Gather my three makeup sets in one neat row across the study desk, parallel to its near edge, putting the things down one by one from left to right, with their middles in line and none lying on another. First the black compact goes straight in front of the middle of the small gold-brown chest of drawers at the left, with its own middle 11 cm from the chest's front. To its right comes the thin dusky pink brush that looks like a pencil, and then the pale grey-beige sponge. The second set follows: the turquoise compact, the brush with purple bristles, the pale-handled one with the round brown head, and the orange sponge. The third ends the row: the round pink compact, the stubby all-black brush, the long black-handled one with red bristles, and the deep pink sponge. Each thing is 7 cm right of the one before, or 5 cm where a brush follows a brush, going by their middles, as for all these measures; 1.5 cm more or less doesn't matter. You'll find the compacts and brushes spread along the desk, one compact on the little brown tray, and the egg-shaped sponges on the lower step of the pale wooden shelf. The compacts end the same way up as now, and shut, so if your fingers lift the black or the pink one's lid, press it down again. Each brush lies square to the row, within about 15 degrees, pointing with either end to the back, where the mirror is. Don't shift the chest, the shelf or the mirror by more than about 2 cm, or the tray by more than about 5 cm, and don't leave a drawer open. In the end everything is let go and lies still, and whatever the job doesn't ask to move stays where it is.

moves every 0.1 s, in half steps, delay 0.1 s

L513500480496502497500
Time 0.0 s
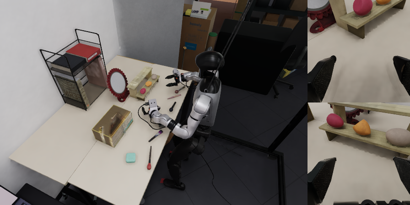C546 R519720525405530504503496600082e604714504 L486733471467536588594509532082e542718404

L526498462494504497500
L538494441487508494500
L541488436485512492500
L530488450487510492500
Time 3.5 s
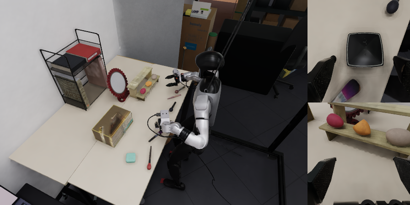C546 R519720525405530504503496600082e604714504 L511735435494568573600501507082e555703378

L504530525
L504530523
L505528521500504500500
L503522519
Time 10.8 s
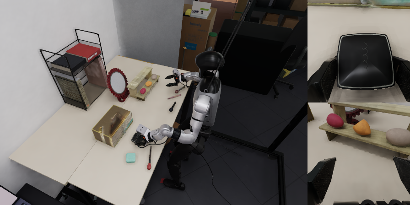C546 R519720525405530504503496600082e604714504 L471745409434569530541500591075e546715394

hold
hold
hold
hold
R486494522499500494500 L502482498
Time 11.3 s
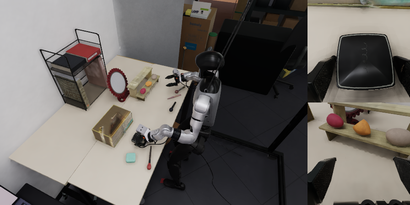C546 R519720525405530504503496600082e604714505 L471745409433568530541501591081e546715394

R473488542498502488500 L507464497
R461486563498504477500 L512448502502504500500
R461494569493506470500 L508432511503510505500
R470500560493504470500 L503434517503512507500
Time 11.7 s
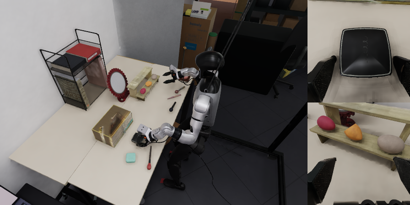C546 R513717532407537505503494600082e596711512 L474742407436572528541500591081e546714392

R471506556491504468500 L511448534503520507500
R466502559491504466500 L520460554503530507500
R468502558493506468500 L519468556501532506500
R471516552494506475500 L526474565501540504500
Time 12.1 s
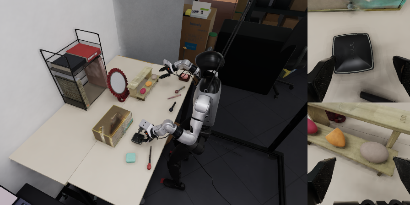C546 R506715542415552504503497600082e584702521 L478737412440572535550500587081e545712390

R470522546497504481500 L533476574502546502500
R478514533500502490500 L539476583500552502500
R495506521501502494500 L539478585499552504500
R500498510 L541480586501552504500
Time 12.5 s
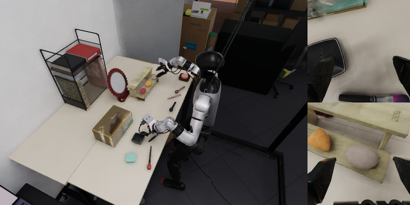C546 R501719548421561504505499600082e575696524 L484735423452574547569499572081e544710388

R497488508 L541480586501552504500
R495486505 L543480586501554504500
R495486505 L543482586500554502500
R497488504 L545484584500552502500
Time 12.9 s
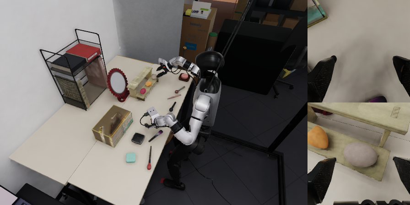C546 R502719549421561504505499600082e575695524 L492734437468576557587500549081e541707388

R497492504 L545486582500552502500
R498494502 L548488581500552502500
L546488578500552502500
L548492579498552502500
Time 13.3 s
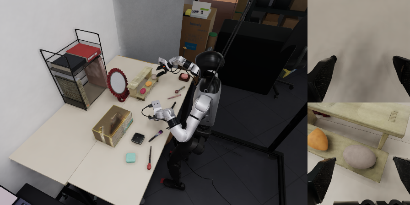C546 R501718549421561505505498600082e575695524 L500733450486577563598500522081e534705391

L549494575498550502500
L548494577498550502500
L545494574498550502500
L545494574498550502500
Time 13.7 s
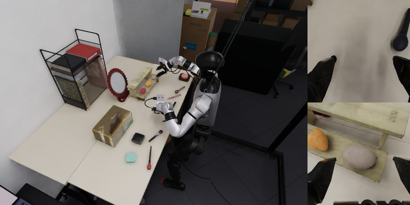C546 R501718549421561505505499600082e575695524 L509733463506579562600499492081e527703398

L545494574497550504500
L545494574499550504500
L541496572499550504500
L541496573499550504500
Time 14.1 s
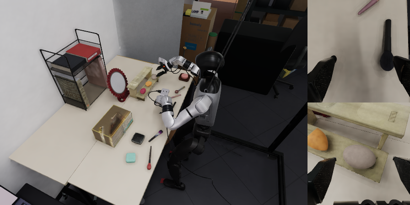C546 R501718549421561505505499600082e575695524 L518734476523580555593498464081e520700410

L541492573499550506500
L541492573499548506500
L537494569499546506500
L521492548501532504500
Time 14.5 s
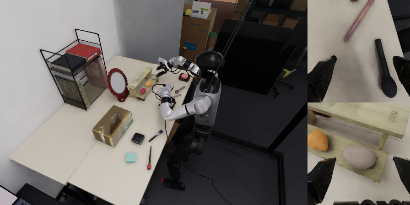C546 R501718549421561505505499600082e575695524 L527734488537582544579498439081e518697423

L515490543503528505500
L516488541505528505500
L519486548505530505500
L512486536505524505500
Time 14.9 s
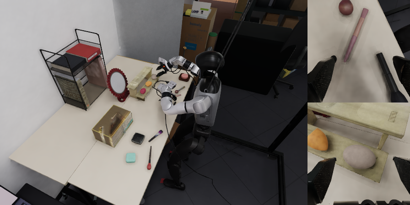C546 R501718549421561505505499600082e575695524 L531736495543583537568497427081e519695432

L507488532503516505500
L510488528506512503500
L504488525505508505500
L508486524506510503500
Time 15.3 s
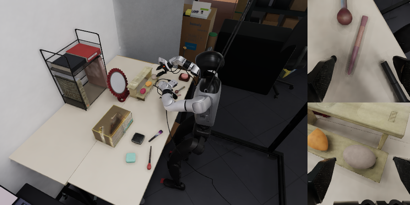C546 R501718549421561505505499600082e575695524 L533737500545583533562497422081e521694438

L504484523506508503500
L506484523506508503500
L506484523506508503500
L503484519506508503500
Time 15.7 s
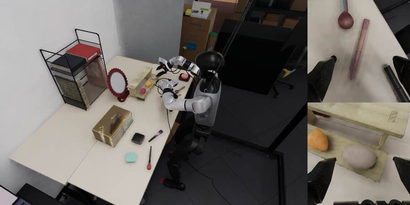C546 R501718549421561505505499600082e575695524 L534737502545583532561497421081e522693441

L500484514506506503500
L500482510506506503500
L498482510506504503500
L498480510508504503500
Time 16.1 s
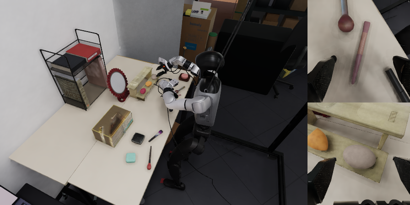C546 R501718549421561505505499600082e575695524 L535738503545584531560497420081e523693442

L498480510508504503500
L503484509506504501500
L501488506
L499494504
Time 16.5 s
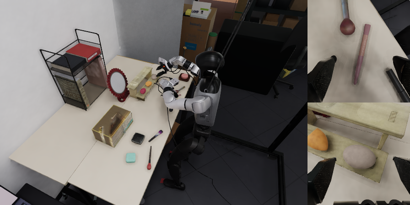C546 R501718549421561505505499600082e575695524 L535736504545583532558500419081e523692442

hold
hold
hold
hold
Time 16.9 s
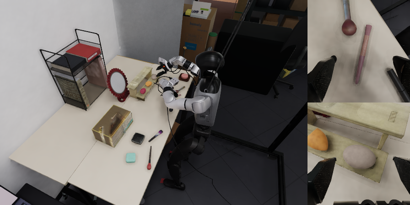C546 R501718549421561505505499600082e575695524 L535735504545583533558500419081e523692443

L504510503500500500460
L509520506500500500460
L509528506500500500468
L510534504500500502488
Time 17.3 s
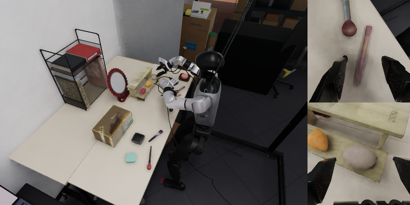C546 R501718549421561505505499600082e575695524 L536736505545583533558500419045e524693443

L506534501
L506532501
L504528501
L502520498
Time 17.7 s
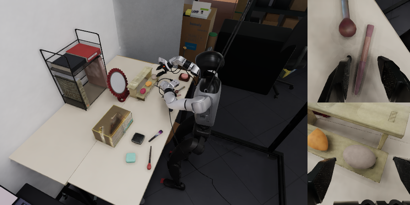C546 R501718549421561505505499600082e575695524 L537741505545583533559500419038e525695444

L502518498
L502520498
L504524499
L504522499
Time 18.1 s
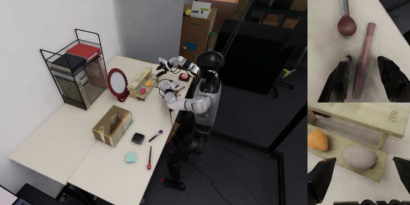C546 R501718549421561505505499600082e575695524 L537743506545583533559501419038e526695444

L502516498
L503512496
L503508496
L503508496
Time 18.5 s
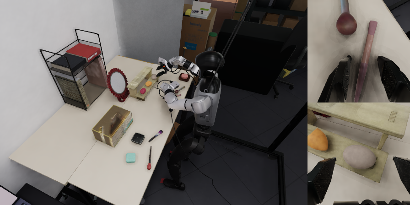C546 R501718549421561505505499600082e575695524 L537745506545583533559501419038e527696445

L503506496
L503506496
L502506498
hold
hold
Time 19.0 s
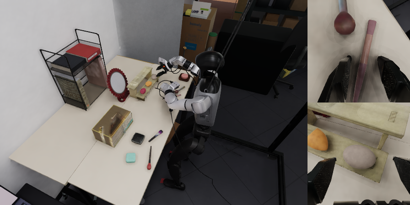C546 R501718549421561505505499600082e575695524 L537745506545583533559501419038e527696445

hold
L500502498498498500463
L500502498498498500463
L498502500500498500477
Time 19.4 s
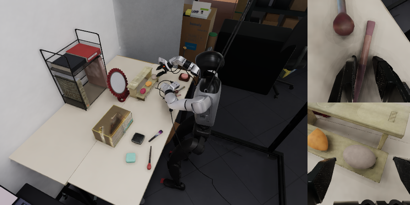C546 R501718549421561505505499600082e575695524 L538745506545583533558500419017e527696445

L498502500500498500491
L498502500500498500491
L498502500500498500491
L497486495
L495470493
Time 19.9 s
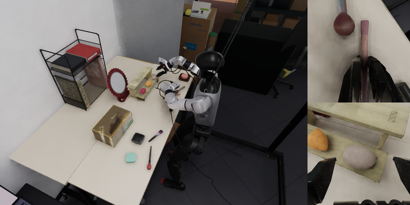C546 R501718549421561505505499600082e575695524 L538745506545583533559500419010e526696444

L487464478500490498491
L477464466502480498491
L476468458505472497491
L478470458505466497491
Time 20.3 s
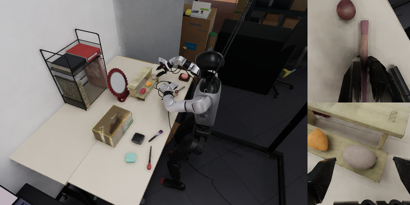C546 R501718549421561505505499600082e575695524 L533743500540585535567500425010e523697438

L471474457505460497491
L469476456507458497491
L467478456506458499491
L464476458506458501491
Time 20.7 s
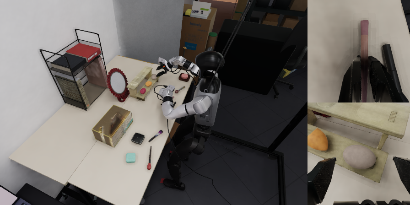C546 R501718549421561505505499600082e575695524 L526742490530584544583499445010e521701426

L462478457506458501491
L461480455506456501491
L459482453504456501491
L457480453504456501491
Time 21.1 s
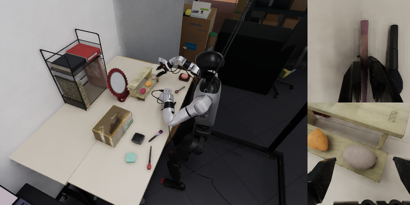C546 R501718549421561505505499600082e575695524 L520741481517585551595499469010e522704416

L457482453506456501491
L455484450506456501491
L453484450506456503491
L451484450504456503491
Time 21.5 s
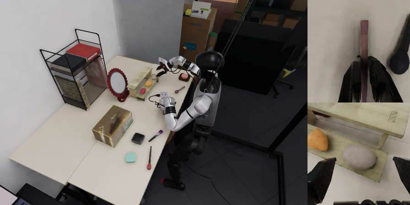C546 R501718549421561505505499600082e575695524 L513740471503584554600499496010e526708410

L451486450504456503491
L450488447503454505491
L450490445503454505491
L450490445501454504492
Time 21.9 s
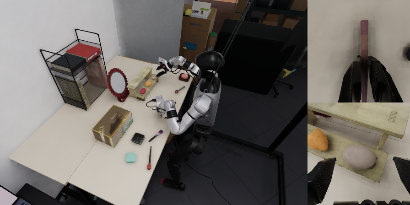C546 R501718549421561505505499600082e575695524 L505740461489584553597499523010e529710405

L454488446502456502492
L462490449502456498492
L471492453507458495492
L465492454506458499492
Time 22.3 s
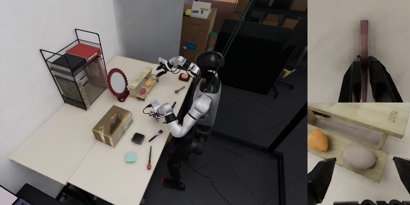C546 R501718549421561505505499600082e575695524 L497740450473585546587502549010e531709400

L458494447504456501492
L458494447504456501492
L458498445504456501492
L458496449506456501492
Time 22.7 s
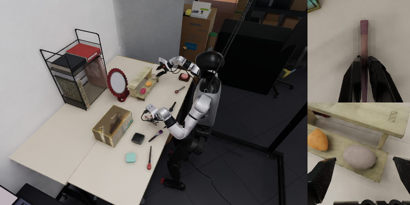C546 R501718549421561505505499600082e575695524 L490740440461584537571502570010e533710398

L458498447504456501492
L462500449504458501492e504496487
L474500463504470501492e501488480
L478500474506480501492
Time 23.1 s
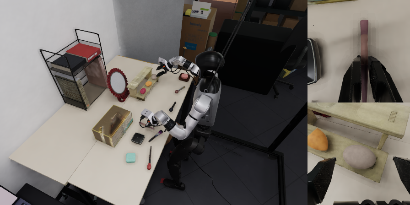C546 R501718549421561505505499600082e575695524 L483741430453584526551502586010e534711398

L481502483504488501492
L480502476502490500492
L481502479502492502492e497476471
L484500483502494502492e497474471
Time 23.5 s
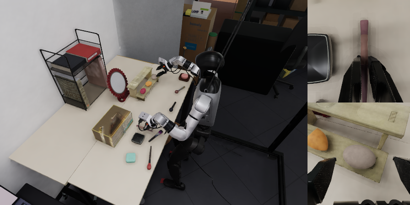C546 R501718549421561505505499600082e575695524 L480742426451584522543501590010e535709395

L491504494
L499510508506502499492
L496510501
L492510497
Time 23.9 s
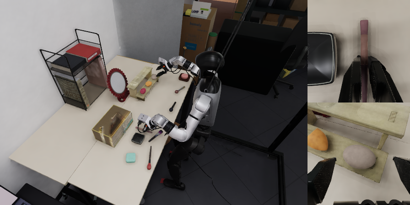C546 R501718549421561505505499600082e575695524 L480744425451584522542500591010e535706392

L492508497
L495504495
L499504494
L501504494
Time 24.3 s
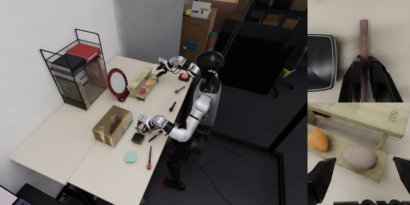C546 R501718549421561505505499600082e575695524 L478745425450583523542500591010e535706391

L503504494
L503504494
L503504494
L503504494
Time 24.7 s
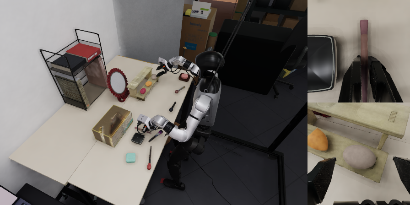C546 R501718549421561505505499600082e575695524 L478745425450583523542500591010e535706391

L503504496
L503502496
L503502496
L501502496
hold
L500500498500498500516
L500502498500498500516
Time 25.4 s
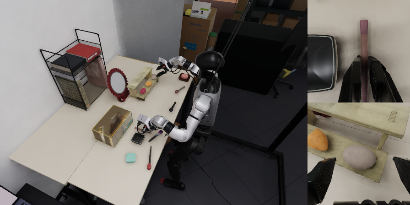C546 R501718549421561505505499600082e575695524 L478745425450583523542500591011e535706391

L502500500500500500513
L505502507
L505502509
L503502507
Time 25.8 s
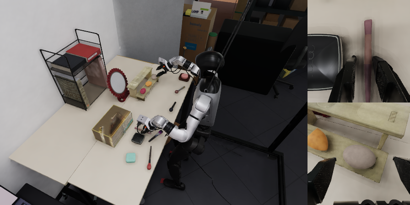C546 R501718549421561505505499600082e575695524 L478745423448583521540502592024e535706391

L505502507
R497508491501512504500 L505490507
R494516485501522508500 L505478507
R490516484500530510500 L505460507
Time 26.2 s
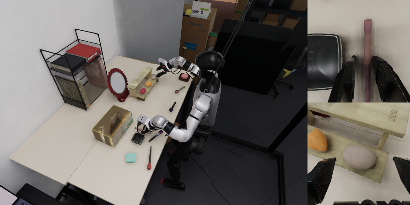C546 R501719548420560508508498600082e575697523 L478745423450584521541502591024e535706391

R491508494502534512500 L499444506
R494510501504532511500 L495428507507498507500
R495510505505528509500 L497428506507498507500e487464480
R495510505505524507500 L499434504507500507500e488456472
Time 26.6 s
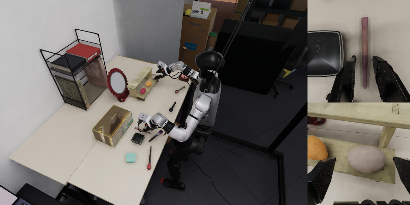C546 R499722546419555522526499596082e574705517 L481739423453586520542502591024e533705391

R499506504504514503500 L495452507505498507500
R495512503502508500500 L497472520510500504500
R493516507 L490480511505498505500
R489522506502504500500 L487480506505498507500
